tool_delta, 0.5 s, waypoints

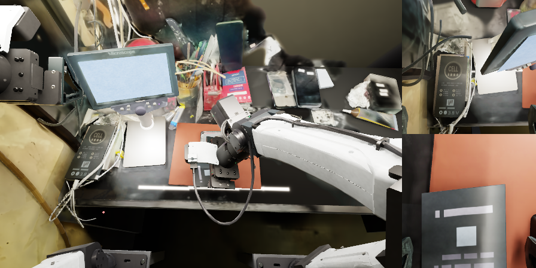R 25 525 182, -40 92 -3, -6 1 100, 91. L -264 254 228, 2 88 48, 100 -1 -3, 98. Camera 556, 0 87 49, 100 0 0

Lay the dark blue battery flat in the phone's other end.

R500496515501502498501 L500500500500500500500
